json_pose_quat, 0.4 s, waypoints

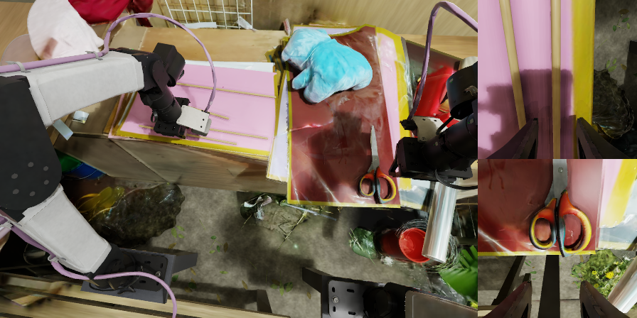R 263 -311 133, -1 0 -100, -4 -100 0, 33. L 363 210 50, 1 -6 -100, -100 9 -2, 28. Camera 87 -12 585, 36 10 -93, 12 -99 -6
{"right": {"position": [0.263, -0.311, 0.133], "rotation": [0.002, 1.000, -0.022, -0.006], "gripper": 0.033}, "left": {"position": [0.363, 0.210, 0.050], "rotation": [0.015, 0.674, -0.738, 0.025], "gripper": 0.028}}

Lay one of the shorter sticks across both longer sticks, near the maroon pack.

{"right": {"position": [0.262, -0.311, 0.133], "rotation": [0.001, 1.000, -0.022, -0.007]}, "left": {"position": [0.364, 0.209, 0.023], "rotation": [0.011, 0.674, -0.738, 0.028], "gripper": 0.029}}
